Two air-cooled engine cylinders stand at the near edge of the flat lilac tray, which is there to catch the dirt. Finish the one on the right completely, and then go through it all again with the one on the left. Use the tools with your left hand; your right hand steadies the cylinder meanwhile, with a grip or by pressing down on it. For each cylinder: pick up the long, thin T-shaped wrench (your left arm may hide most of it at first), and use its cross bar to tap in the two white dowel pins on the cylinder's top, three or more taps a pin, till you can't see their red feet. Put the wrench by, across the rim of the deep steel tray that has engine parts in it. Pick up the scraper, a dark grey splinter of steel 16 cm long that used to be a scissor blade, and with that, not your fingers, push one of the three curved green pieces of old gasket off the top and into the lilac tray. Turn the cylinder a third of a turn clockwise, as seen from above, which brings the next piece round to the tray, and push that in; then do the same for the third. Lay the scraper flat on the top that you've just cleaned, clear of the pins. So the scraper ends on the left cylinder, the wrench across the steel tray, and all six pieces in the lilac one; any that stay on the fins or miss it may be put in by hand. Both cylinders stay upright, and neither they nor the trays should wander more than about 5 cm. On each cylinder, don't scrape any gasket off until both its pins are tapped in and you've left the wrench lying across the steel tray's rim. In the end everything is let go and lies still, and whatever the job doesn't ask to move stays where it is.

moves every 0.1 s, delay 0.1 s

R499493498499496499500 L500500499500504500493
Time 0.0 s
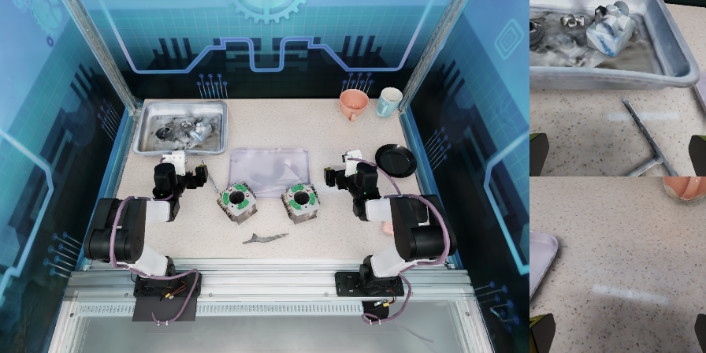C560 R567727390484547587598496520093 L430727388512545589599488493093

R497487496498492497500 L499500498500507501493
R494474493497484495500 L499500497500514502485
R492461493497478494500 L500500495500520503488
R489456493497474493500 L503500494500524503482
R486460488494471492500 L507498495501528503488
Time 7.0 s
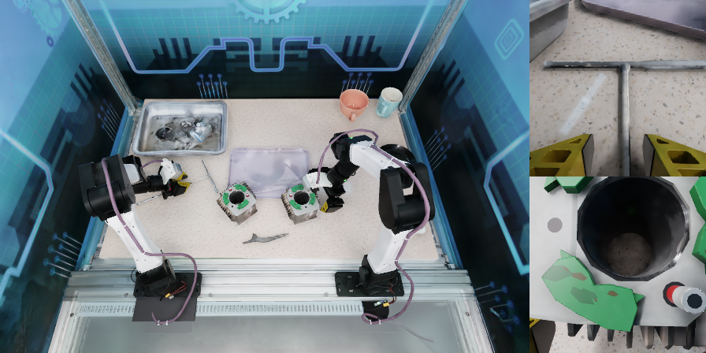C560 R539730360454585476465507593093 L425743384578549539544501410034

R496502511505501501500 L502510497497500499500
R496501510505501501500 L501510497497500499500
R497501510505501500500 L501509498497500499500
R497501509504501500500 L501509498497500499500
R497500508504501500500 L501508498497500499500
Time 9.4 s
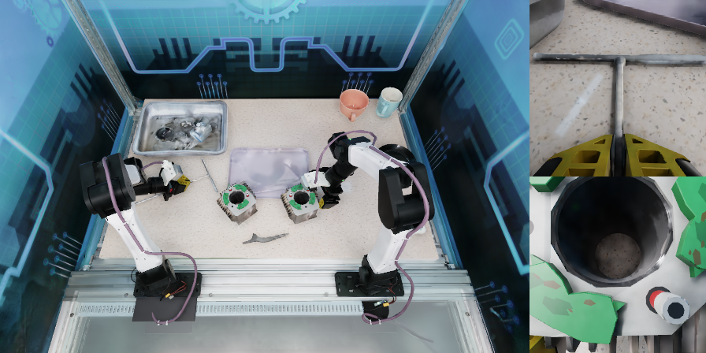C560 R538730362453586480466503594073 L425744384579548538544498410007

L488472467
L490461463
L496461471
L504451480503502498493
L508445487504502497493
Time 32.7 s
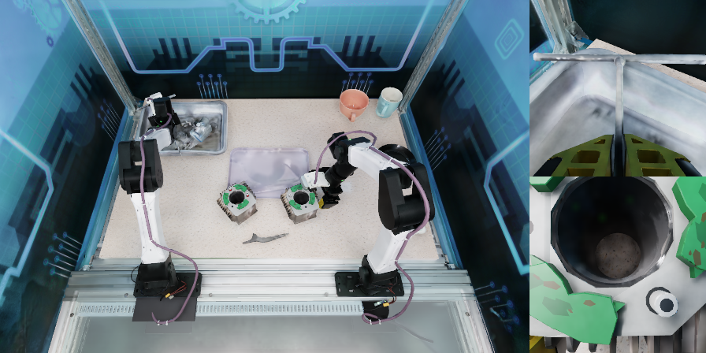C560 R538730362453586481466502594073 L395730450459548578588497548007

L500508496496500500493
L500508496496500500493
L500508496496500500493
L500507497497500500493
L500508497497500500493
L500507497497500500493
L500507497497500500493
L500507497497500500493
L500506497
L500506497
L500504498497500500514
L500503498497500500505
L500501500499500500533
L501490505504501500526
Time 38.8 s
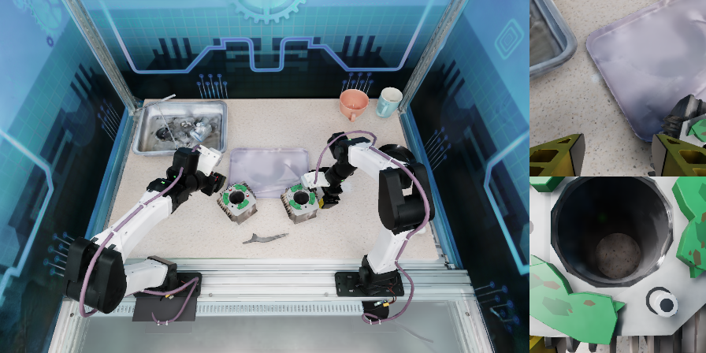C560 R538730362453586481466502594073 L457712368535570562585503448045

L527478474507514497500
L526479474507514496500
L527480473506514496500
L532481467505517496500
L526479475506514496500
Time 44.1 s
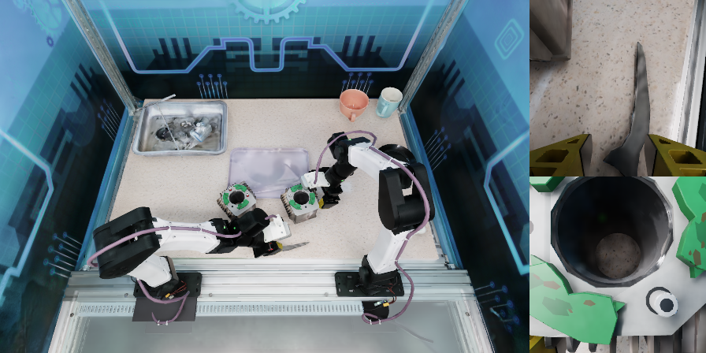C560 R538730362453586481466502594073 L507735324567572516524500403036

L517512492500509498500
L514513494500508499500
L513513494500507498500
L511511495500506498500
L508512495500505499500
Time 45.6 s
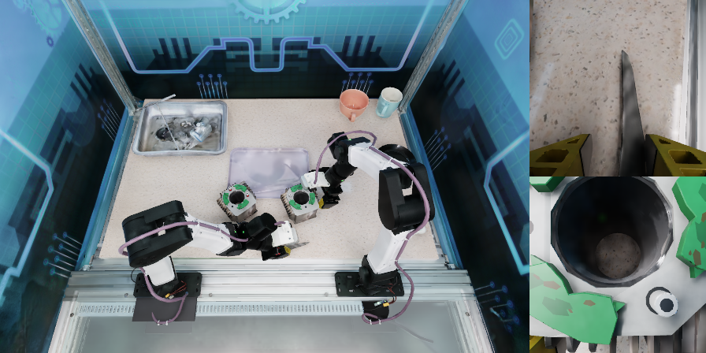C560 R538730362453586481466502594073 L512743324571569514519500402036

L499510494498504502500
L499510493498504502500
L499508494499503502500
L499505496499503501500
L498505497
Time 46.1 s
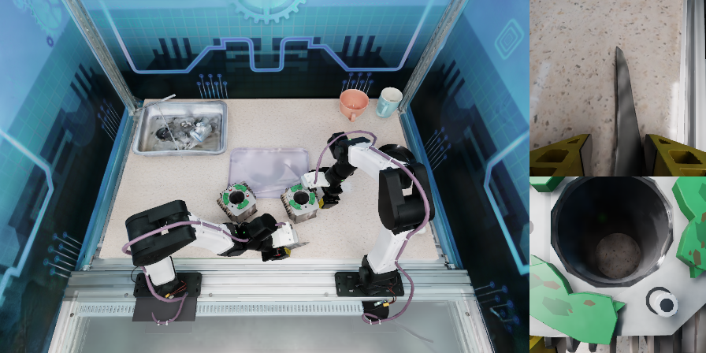C560 R538730362453586481466502594073 L512744323571570512517500401036

L497505497
L497505498
L496505499
L496505499
L496505499
L496505499
L496504499
L496504499
L496504499
L496504499
L497504499
L497504499
L497504499
L497503499500499502491
L497502499500499502491
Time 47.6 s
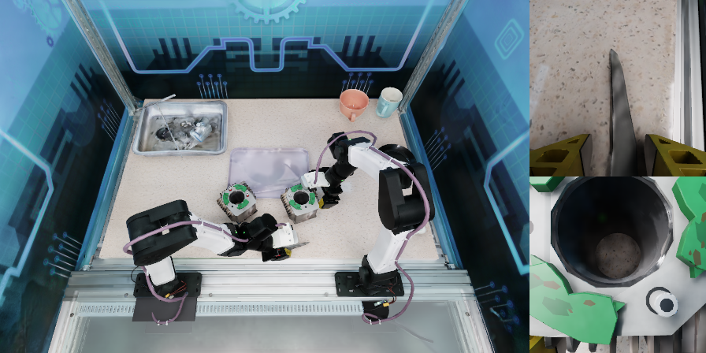C560 R538730362453586481466502594073 L513744323571569510515499401034

L497501500500499502468
L497501501500499502472
L497501501500499502483
L497501501500499502483
L497501501500499502483
L497489502500498502490
L497477503500498503490
L496455505500497504490
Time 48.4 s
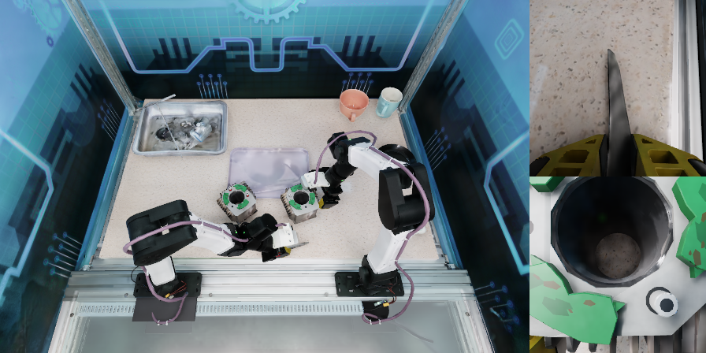C560 R538730362453586481466502594073 L513744322571570509514499401017

L498435507500496503490
L503417510502495500490
L509428512503496496490
L506429513503495496490
L500433517502491500490
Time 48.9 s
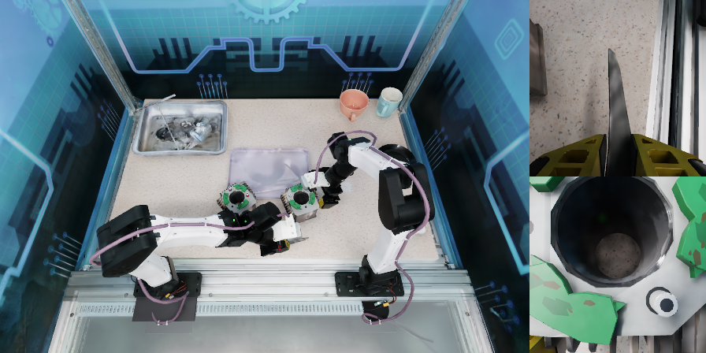C560 R538730362453586481466502594073 L511728322565576507515497401017

L499422524502488502490
L503428524504489497490
L497442529504485500490
L489459532502482506490
L489465540502478509490
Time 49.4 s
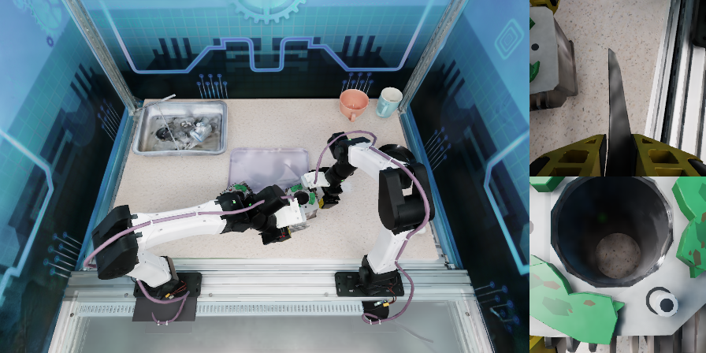C560 R538730362453586481466502594073 L508711326554583510524496403017

L492470545502477510490
L491481545501476512490
L491486543501478512490
L494485535503482507490
L501485528505487502490
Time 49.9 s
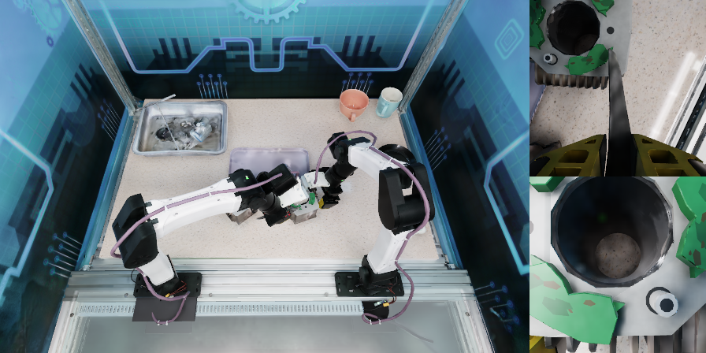C560 R538730362453586481466502594073 L505709338534593517544500410017

L507485522506491498490
L513485523506493496490
L514483522507493494490
L513485520507494494490
L512486518507494494490
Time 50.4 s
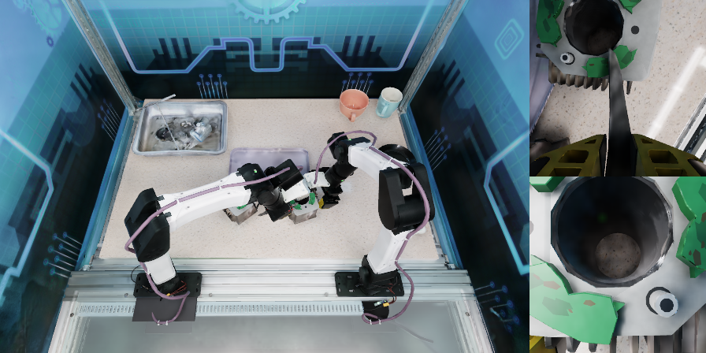C560 R538730362453586481466502594073 L506710340530594517547501412017

L513488519507494494490
L514489519507494494490
L514491518506495494490
L514492517506495495490
L512491515506495495490
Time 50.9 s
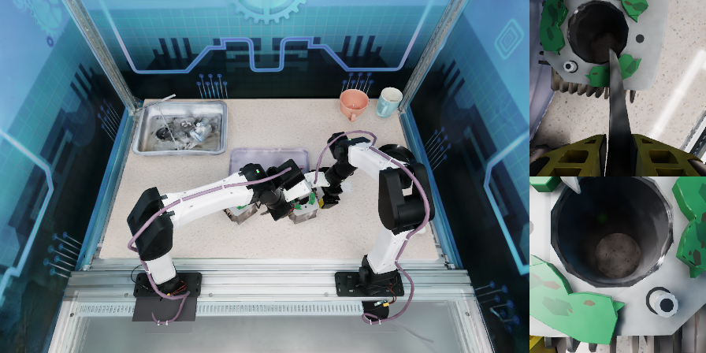C560 R538730362453586481466502594073 L508712342530593519548502412017

L510490514505496495490
L509489512505496495490
L508488512505496495490
L508488512505496495490
L508488512505496495490
L508488511505496495490
L508488511504497495490
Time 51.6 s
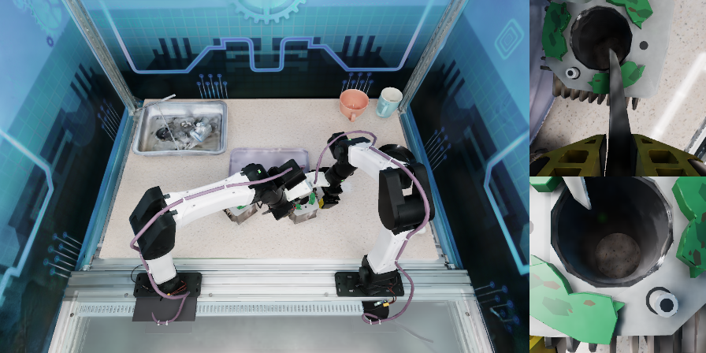C560 R538730362453586481466502594073 L508712343530593520550503413017

L508488509504498495490
L507489508503499496490
L505492505502499497490
L502495502
L501498500
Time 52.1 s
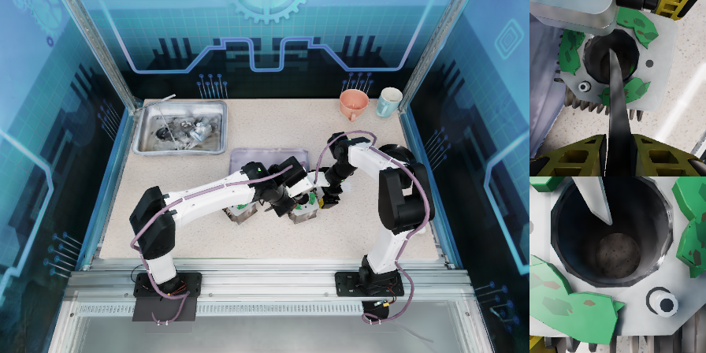C560 R538730362453586481466502594073 L510710345533591524552504414017

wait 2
L499501501500500501490
L499502503
L498505506499499503490
L497507507499499505490
L497509506498499505490
L493509503498500506490
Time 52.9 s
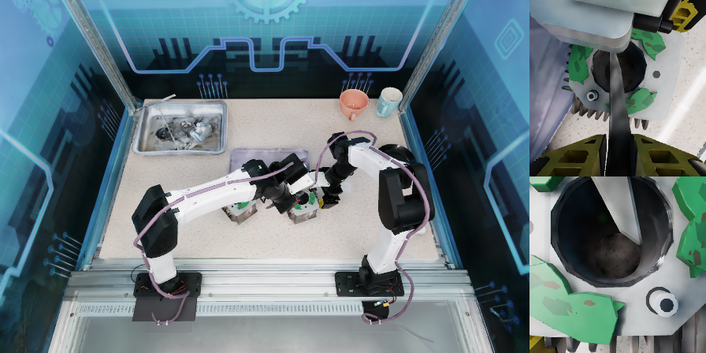C560 R538730362453586481466502594073 L512710348533591525553504415017

L491508503498501505490
L490506502498501505490
L491506502498501505490
L492506501498502505490
L492507499498503505490
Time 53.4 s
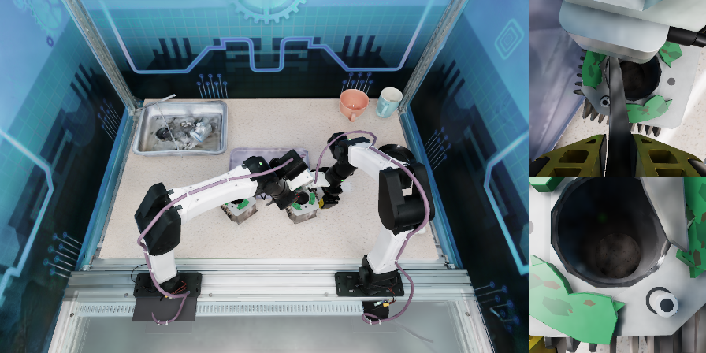C560 R538730362453586481466502594073 L511710351532591526555505417017

L492508497497503505490
L492507496497503505490
L493508494497503505490
L494507494497503505490
L494507494497503505490
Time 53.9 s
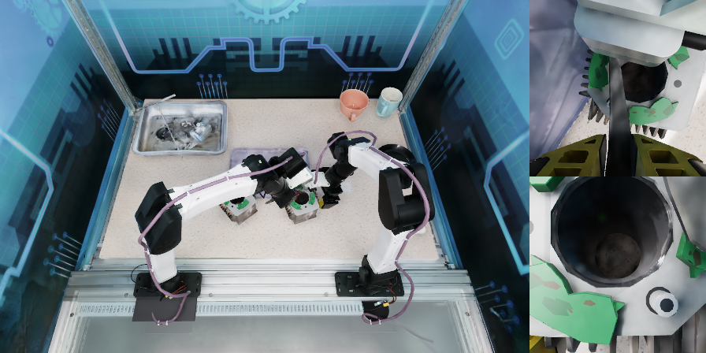C560 R538730362453586481466502594073 L510710352531591526555505417017

L495506494498503504490
L496504495498502503490
L497503496
L498503496
L498502497
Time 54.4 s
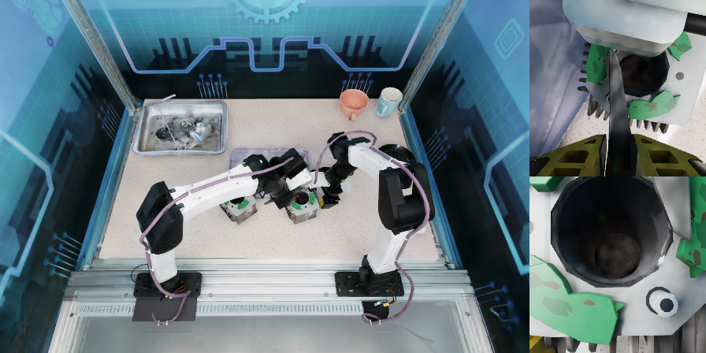C560 R538730362453586481466502594073 L509711351529592525553506416017

L498502498
L498502498
L498502498
L499502498
L499502498
L499502498
L499502499
L499502499
L499502499
L499502499
L499502499
L499502499
L499502499
L499502499
R507508499499499495490 L499504498
R513517498498499491490 L499506496
R513517498498499491490 L499505496
R512516498498499491490 L498505497
R512516497498499491490 L497505499
R512516497498499491490 L497505501
R512516498498499491490 L496505504
R512516498498499491490 L495505506
R512516498498499492490 L493505506
R512516498498499492490 L490505507
R512516498498499492490 L488506510501500499490
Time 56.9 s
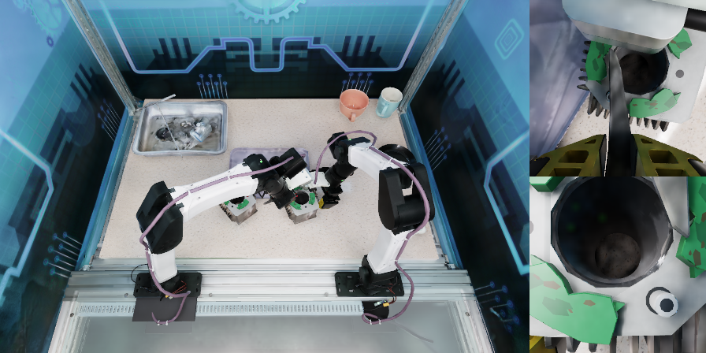C560 R538730362453586481466503594073 L509711351529593523553505415017

R511516498498498492490 L486508512502500497490
R511516498498498492490 L484508519503499496490
R511516498499498492490 L483509526504498496490
R511516498499498492490 L481508534504497497490
R512516498499498492490 L481508536504497498490
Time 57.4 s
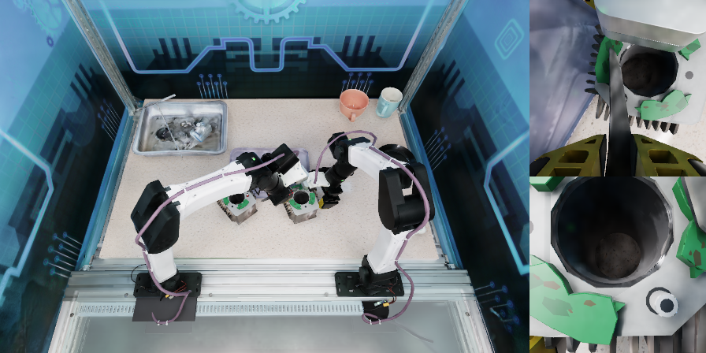C560 R538730362453586480467503594073 L507712356535591523552501415017

R512516498499498492490 L485506528504498499490
R505507499499498496490 L496494519504501499490
R498498500500499501490 L502481514504503499490
R498498500 L505475512504503499490
L507472512505502498490
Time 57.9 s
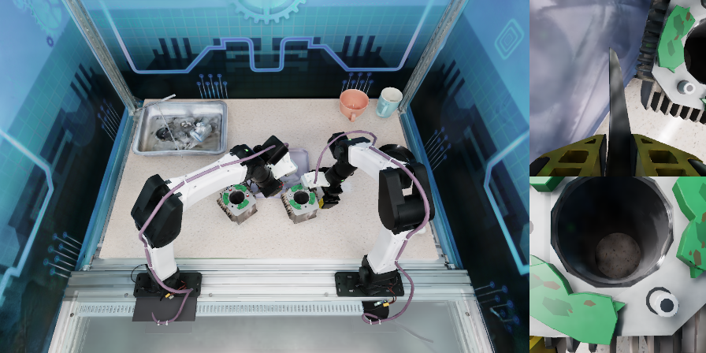C560 R538730362453586480467503594073 L501714362529593522554503416017

L505475510505501498490
L503482509504501498490
L504486509504501497490
L505487510505501497490
L506487511506501496490
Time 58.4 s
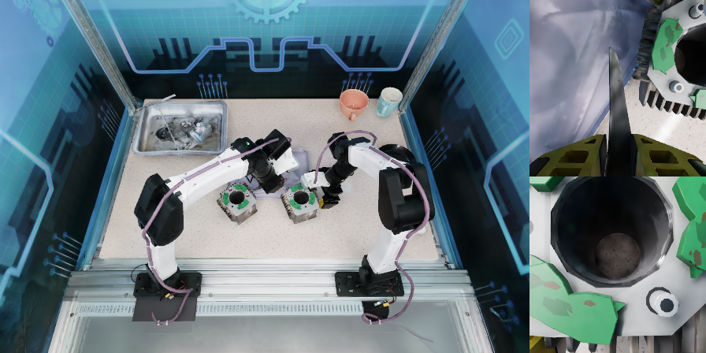C560 R538730362453586480467503594073 L500711362527594520553503416017

L507486512506501495490
L507485512506500495490
L507486512506500495490
L506488510506500495490
L505491507505500496490
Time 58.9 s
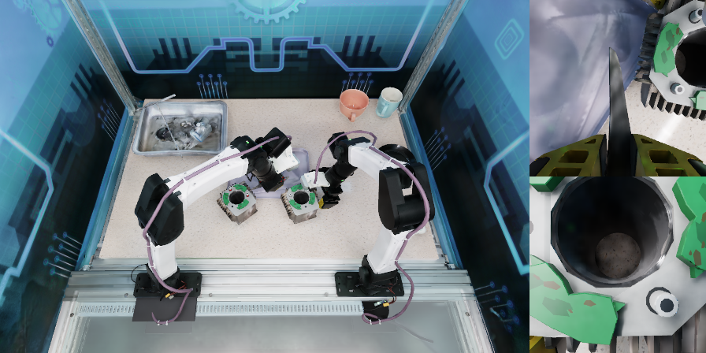C560 R538730362453586480467503594073 L501710364529593522553503415017

L504493505503500497490
L502494502502500498490
L501495501
L500496500
L500496500
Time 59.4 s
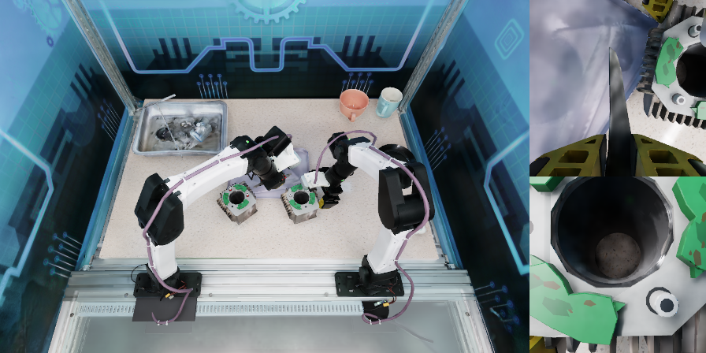C560 R538730362453586480466503594073 L502709365531592523553504415017

L499496500
L499497499
L499497499
L499497499
L499498499
hold
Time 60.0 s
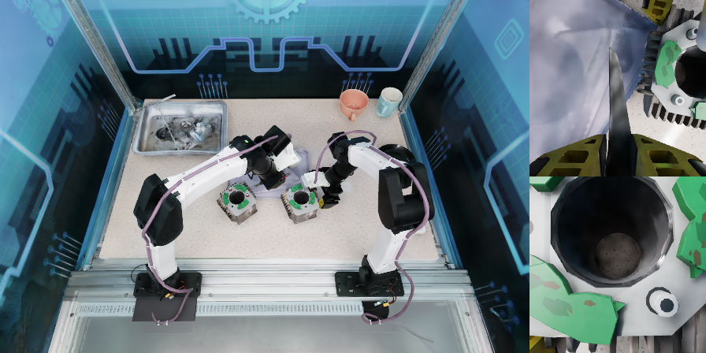C560 R538730362453586480466503594073 L502708365532592524553504415017

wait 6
L502501493
L504501487
L508501476
L510502467
L513503461
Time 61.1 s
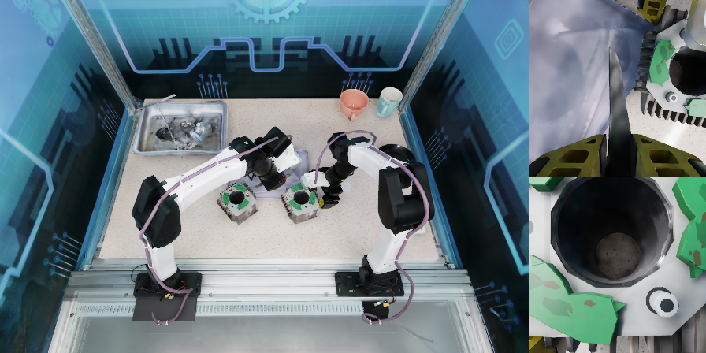C560 R538730362453586480466503594073 L503707362531592525552505415017

L513503462
L511505467499497500490
L510507472499496500490
L507508482499496500490
L506511488500496500490
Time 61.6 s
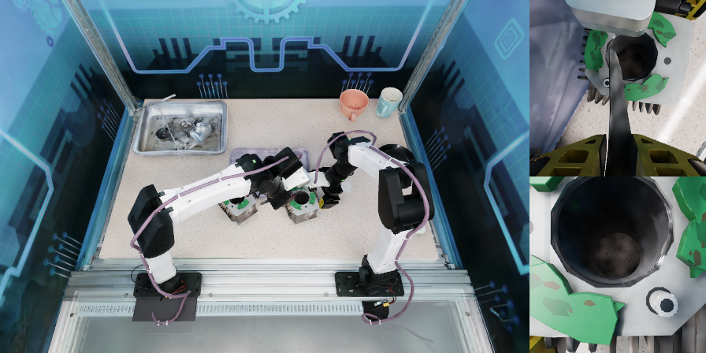C560 R538730362453586480466503594073 L508707348531592524550505414017

L505513492500496500490
L504511493500497500490
L505510497499498501490
L505510502498498502490
L504510502498498503490
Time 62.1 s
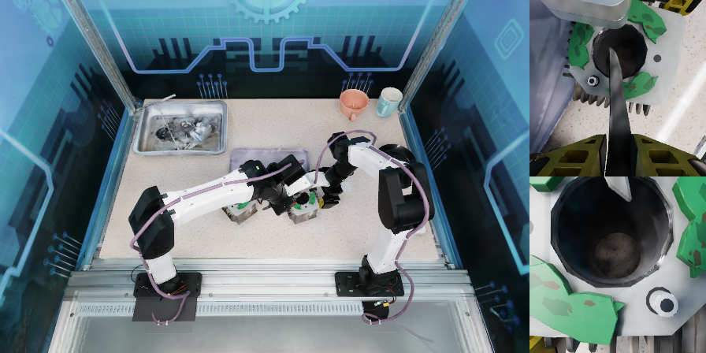C560 R538730362453586480466503594073 L509709346531592524552505415017

L503510505498498503490
L503511506498498503490
L501514507498499504490
L499514508498499504490
L499514509497499504490
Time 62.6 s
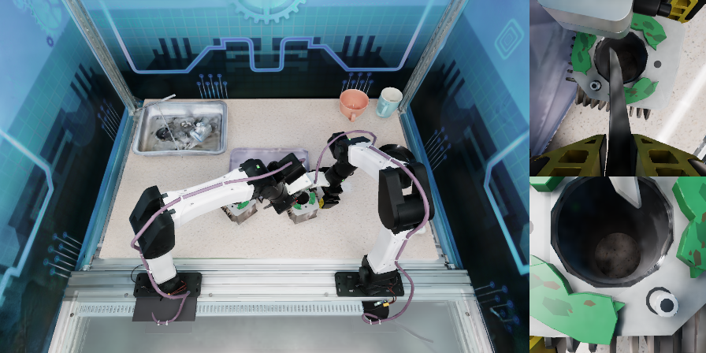C560 R538730362453586480466503594073 L509709347531592525552505415017

L500513507498499503490
L501513504498500503490
L502513501497501504490
L502514501497501504490
L502513501497501503490
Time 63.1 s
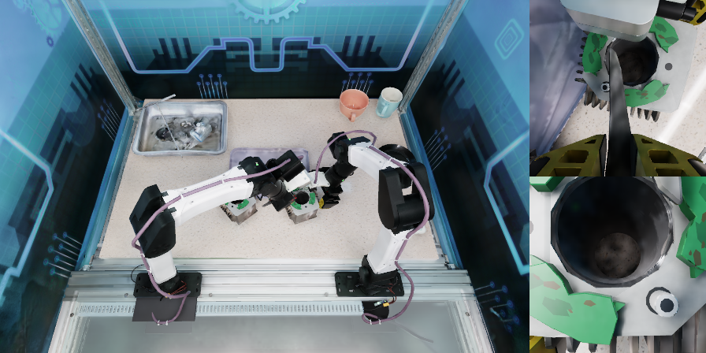C560 R538730362453586480466503594073 L509708349531591526553506416017

L502514500497500504490
L501512500497500503490
L500507499
L499502499
hold
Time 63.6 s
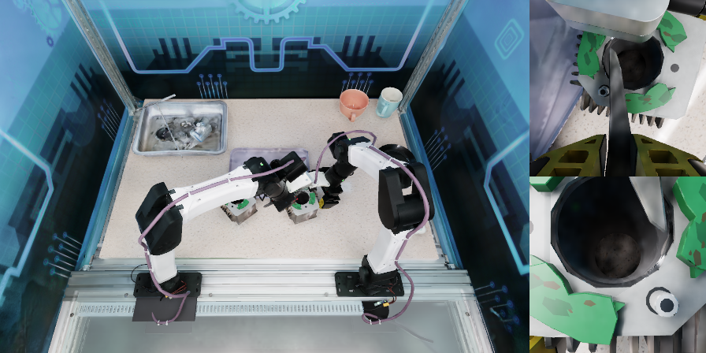C560 R538730362453586480466503594073 L509712350528593524553506415017

hold
hold
hold
hold
hold
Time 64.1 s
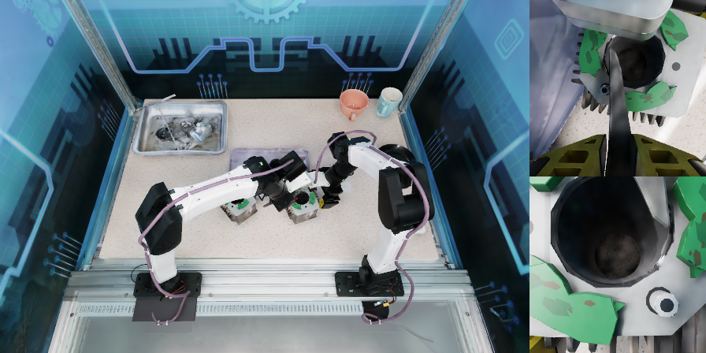C560 R538730362453586480466503594073 L509711350528593524553506416017

hold
R507509499500499496490 L500500501
R513517498499499491490 L500500503
R513517498499499491490 L500500506
R512517498499499491490 L500501508
R512517498499499491490 L498502508
R512517498499499491490 L495503508
R513517498499499491490 L493503510
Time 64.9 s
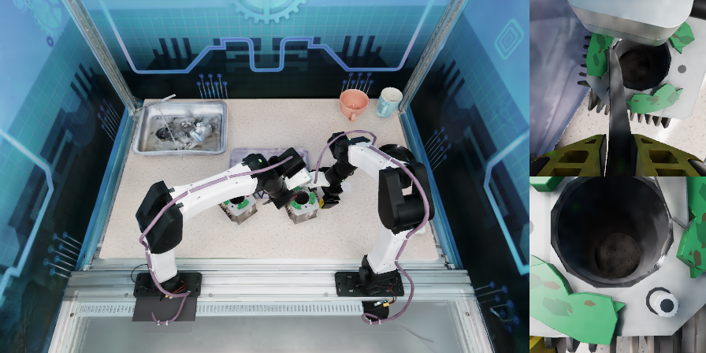C560 R538730362453586480466503594073 L508711351529593522553504415017

R513517498499499491490 L491504511502500499490
R512516498499499492490 L489506517504499497490
R512516498499499492490 L487508524505498496490
R512516498499499492490 L486505533507497495490
R511516498499499492490 L485504540508496496490
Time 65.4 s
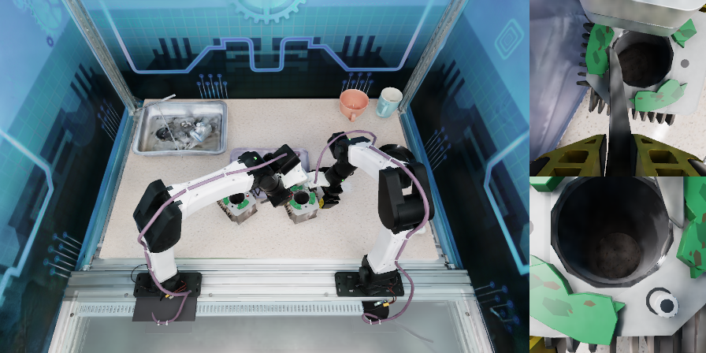C560 R538730362453586480466503594073 L507713352533593518549499413017

R511516497499499492490 L485504540509494497490
R505507499500499497490 L490497530507496500490
R498498500500500501490 L498491517504500501490
R498498500 L502488510503502502490
R498498500 L501488506501501503490
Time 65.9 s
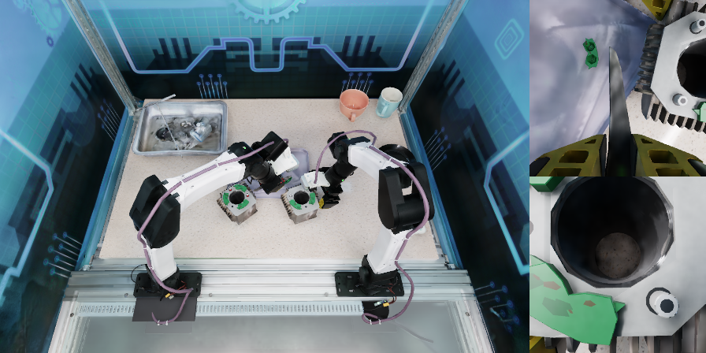C560 R538730362453586480466503594073 L503710365535590525554503416017

L497492502500501504490
L495497500499500505490
L495501500499500504490
L496503500500500503490
L497504501
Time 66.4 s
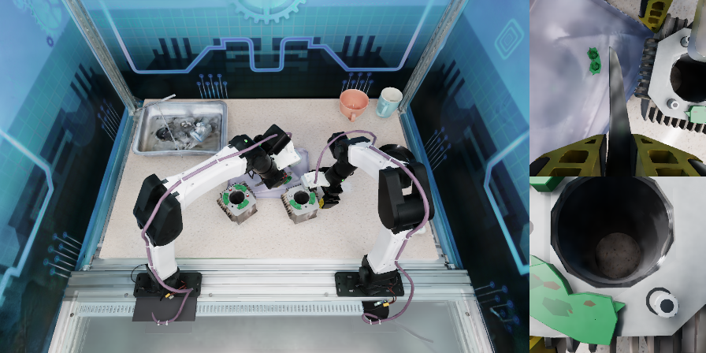C560 R538730362453586480466503594073 L503707365534591524553503415017

L497503501
L498503501
L498503502
L498503501
L498503501
L498503501
L498503500
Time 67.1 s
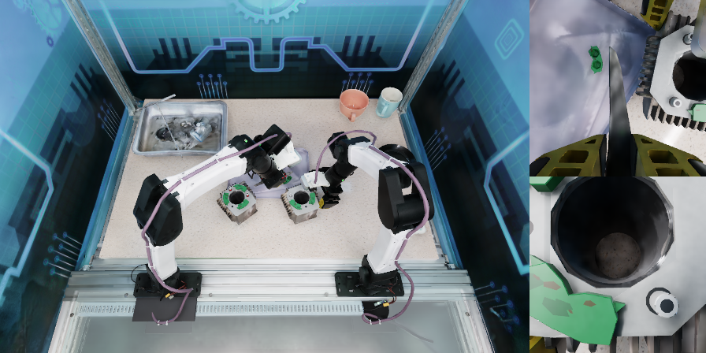C560 R538730362454586480466503594073 L503707365533591525553504415017

L499503500
L499503500
L499503499
L499503499
L500502499
hold
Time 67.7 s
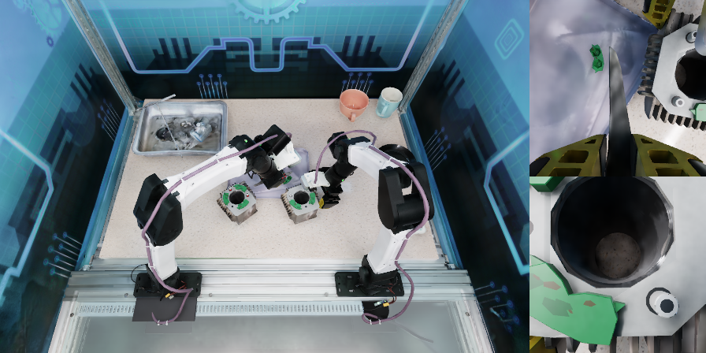C560 R538730362454586480466503594073 L502708365532592525553504415017

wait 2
R498497501500501502490
R495495502500502503490
R494492502500505505490
R492489502500508506490
R491486502501515508490
R489483502502520510490
R489483502503524510490
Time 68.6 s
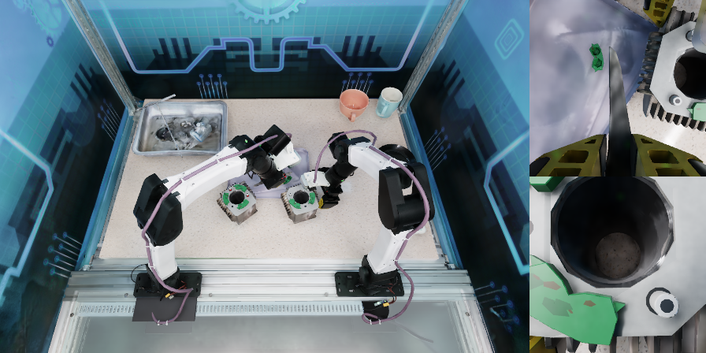C560 R538730362453586481471505596073 L502708365532592525553504415017

R490483503504527510490
R490483505506528510490
R490482507507529510490
R489482510509529510490
R488481513510529511490
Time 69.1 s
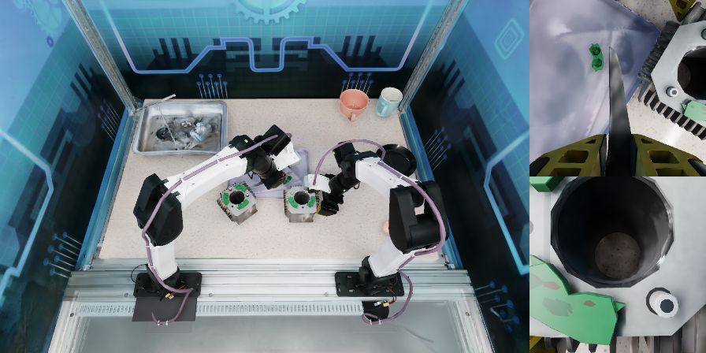C560 R541730356450587495505508600073 L502708365532592525553504415017

R487480516511529510490
R487479518513528510490
R486478520514529510490
R486478521514529510490
R486477523515530510490
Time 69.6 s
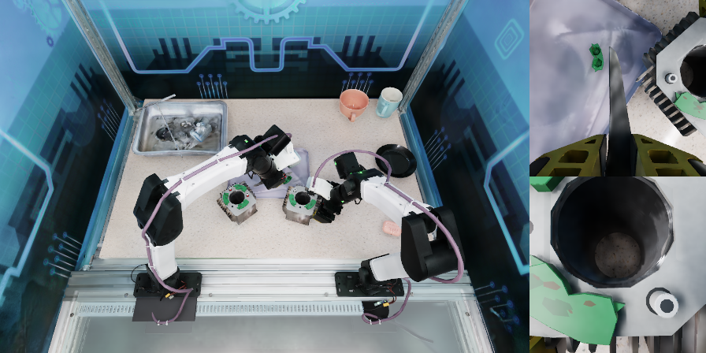C560 R541730352453588510536508593073 L502708365532592525553504415017

R486476525515531510490
R487475527516532511490
R487474528517533511490
R487474530518534511490
R487473531518535511490
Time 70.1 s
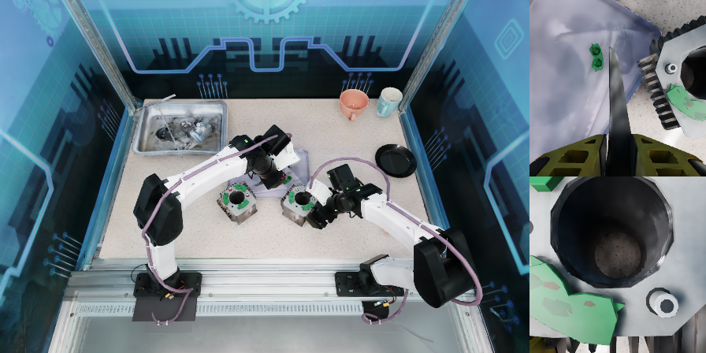C560 R539730347459588523562508578073 L502708365532592525553504415017

R487473532518536511490
R488473532519537512490
R488474532519538512490
R489474532519539512490
R490475532519540511490
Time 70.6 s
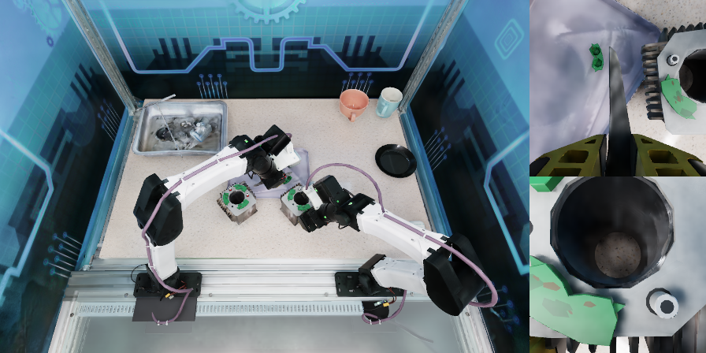C560 R536729344470589535583506556073 L502708365532592525553504415017

R491476532518540511490
R490477532518540511490
R491477532517540510490
R491478531517539509490
R493479529516539508490
